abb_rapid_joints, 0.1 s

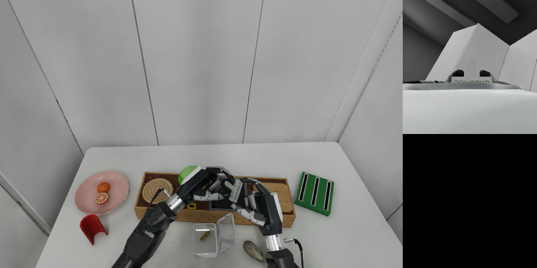R joints -7 -22 36 -16 15 -11 -32, 409 -76 238, 6 79 61, 84 -37 39, 61, tips -63 111 176, -56 195 166, -41 122 106, -58 127 97, -85 124 93. L joints -29 15 -29 5 -26 -8 -18, 413 -47 263, -45 -88 15, 84 -36 40, 27, tips -5 129 185, -6 176 180, 5 124 115, 24 129 113, 45 130 116. Camera 13 36 834, 74 -1 -68, -2 -100 -1
T_ROB_R: MoveAbsJ [-7.5,-22.2,36.3,-15.8,15.5,-11.5,-31.6], vmax, fine, tool0;
T_ROB_R: g_MoveTo 61.1;
T_ROB_R: Set_thumb [-62.6,111.4,175.8];
T_ROB_R: Set_index [-56.0,195.0,166.1];
T_ROB_R: Set_middle [-40.7,122.1,105.8];
T_ROB_R: Set_ring [-58.4,126.7,97.0];
T_ROB_R: Set_little [-85.2,123.8,92.6];
T_ROB_L: MoveAbsJ [-28.6,14.5,-29.1,5.1,-25.9,-8.4,-18.1], vmax, fine, tool0;
T_ROB_L: g_MoveTo 27.2;
T_ROB_L: Set_thumb [-5.4,129.1,185.1];
T_ROB_L: Set_index [-5.7,176.3,180.1];
T_ROB_L: Set_middle [4.7,123.7,114.7];
T_ROB_L: Set_ring [23.5,129.5,112.7];
T_ROB_L: Set_little [44.6,130.0,116.3];

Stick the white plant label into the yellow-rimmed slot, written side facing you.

T_ROB_R: g_MoveTo 14.9;
T_ROB_L: MoveAbsJ [-28.5,17.5,-26.9,7.9,-28.7,-10.7,-20.8], vmax, fine, tool0;
T_ROB_L: g_MoveTo 34.3;
T_ROB_L: Set_thumb [-5.4,129.3,185.0];
T_ROB_L: Set_index [-5.7,176.1,180.1];
